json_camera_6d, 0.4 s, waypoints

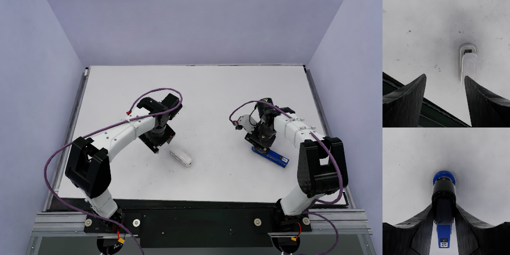R 289 82 1006, -12 39 91, 55 -74 39, 30. L -116 69 938, -19 34 92, 69 -62 37, 54. Camera 951, -1 -51 -86
{"right": {"position": [0.289, 0.082, 1.006], "rotation": [-0.825, -0.551, 0.127, 0.552, -0.736, 0.392], "gripper": 0.030}, "left": {"position": [-0.116, 0.069, 0.938], "rotation": [-0.698, -0.706, 0.117, 0.690, -0.620, 0.374], "gripper": 0.054}}

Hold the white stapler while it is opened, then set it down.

{"right": {"position": [0.281, 0.085, 1.005], "rotation": [-0.823, -0.558, 0.107, 0.546, -0.722, 0.425], "gripper": 0.000}, "left": {"position": [-0.116, 0.069, 0.938], "rotation": [-0.699, -0.706, 0.117, 0.689, -0.620, 0.374], "gripper": 0.054}}
